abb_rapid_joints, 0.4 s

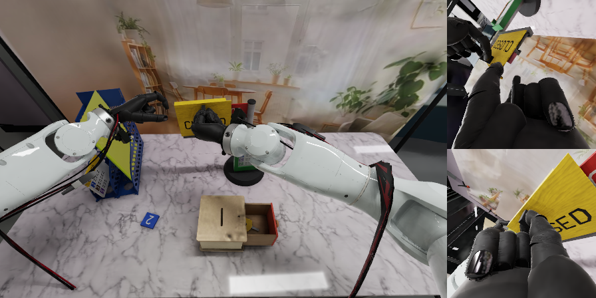R joints -31 -57 17 -95 -151 -11 -10, 578 49 345, 96 9 -27, 10 -100 1, 9, tips 25 -127 192, 22 -149 190, -3 -121 122, 12 -123 89, 27 -118 103. L joints 39 -33 -31 -84 -14 -16 -2, 587 168 338, 10 -96 -25, 100 9 2, 36, tips -17 113 219, -22 157 201, -22 118 121, -8 119 114, 8 117 107. Camera 90 -12 704, 68 0 -73, 0 -100 0
T_ROB_R: MoveAbsJ [-30.9,-57.1,17.2,-94.5,-151.1,-10.8,-10.3], vmax, fine, tool0;
T_ROB_R: g_MoveTo 9.4;
T_ROB_R: Set_thumb [24.7,-127.3,192.1];
T_ROB_R: Set_index [21.9,-148.7,190.4];
T_ROB_R: Set_middle [-2.7,-121.3,121.6];
T_ROB_R: Set_ring [12.2,-122.9,88.8];
T_ROB_R: Set_little [27.4,-118.5,103.0];
T_ROB_L: MoveAbsJ [39.0,-32.7,-31.1,-83.8,-14.2,-15.9,-2.0], vmax, fine, tool0;
T_ROB_L: g_MoveTo 35.6;
T_ROB_L: Set_thumb [-17.2,112.9,218.7];
T_ROB_L: Set_index [-21.8,157.3,201.5];
T_ROB_L: Set_middle [-22.1,118.2,120.7];
T_ROB_L: Set_ring [-7.9,118.6,113.9];
T_ROB_L: Set_little [7.5,116.6,106.7];

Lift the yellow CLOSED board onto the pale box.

T_ROB_R: MoveAbsJ [-32.0,-52.5,18.2,-105.5,-149.8,-15.8,-7.3], vmax, fine, tool0;
T_ROB_R: g_MoveTo 0.0;
T_ROB_R: Set_thumb [24.6,-127.6,192.0];
T_ROB_R: Set_index [21.9,-148.6,190.4];
T_ROB_L: g_MoveTo 34.6;
T_ROB_L: Set_thumb [-17.2,112.7,218.8];
T_ROB_L: Set_middle [-22.1,118.2,120.6];
